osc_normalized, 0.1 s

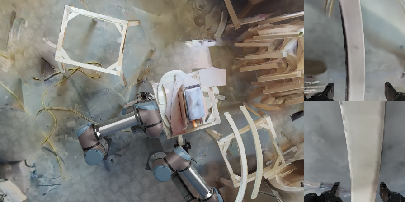R 82 -469 54, 52 20 -83, -41 91 -3, 73. L 370 -55 89, 16 -17 -97, 86 51 5, 88. Camera 612 158 2325, -11 -12 -99, 27 -96 8

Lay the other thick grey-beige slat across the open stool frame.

[0.000, 0.000, 0.004, 0.000, 0.000, 0.000, 0.27, 0.002, -0.007, -0.048, -0.002, 0.000, -0.009, -0.08]
